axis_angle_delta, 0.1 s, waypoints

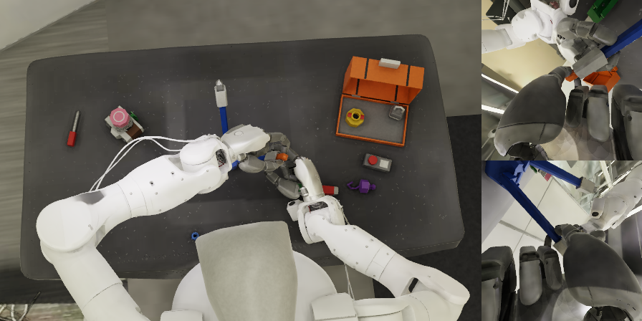R 423 -71 139, 47 88 -10, -88 47 -1, 16, tips -45 -86 192, -42 -107 192, -23 -77 97, -4 -81 91, 15 -88 82. L 406 -108 205, -27 -69 -67, 92 -39 2, 15, tips -41 85 194, -40 108 193, -21 75 100, -1 76 94, 18 83 84. Camera 75 26 1538, 24 -2 -97, -10 -100 0

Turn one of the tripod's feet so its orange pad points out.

right position: 0.0 0.0 0.1; rotation: 0.36 -0.84 -0.41 0.3; gripper: 3.7; thumb: -0.4 1.0 0.4; index: -0.3 -0.8 0.3
left position: 0.1 0.1 -0.3; rotation: 0.92 -0.18 0.36 0.4; gripper: 3.3; thumb: -0.3 -0.6 0.3; index: -0.2 0.7 0.3
